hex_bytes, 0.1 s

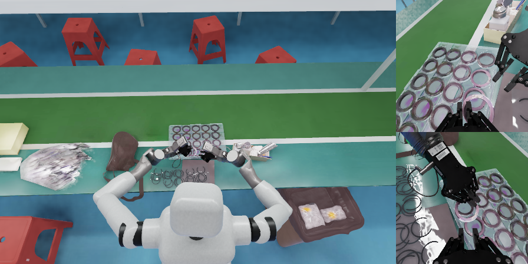R 34 1264 641, -69 60 40, 37 -18 91, 16. L -31 1278 690, 72 50 47, 45 18 -88, 7. Camera 1359, 1 85 53, 100 -1 0

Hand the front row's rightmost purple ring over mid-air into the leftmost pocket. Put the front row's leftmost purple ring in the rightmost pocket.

7B986A7DE7017D7906C977A37B37AA8FA7CC745FFF
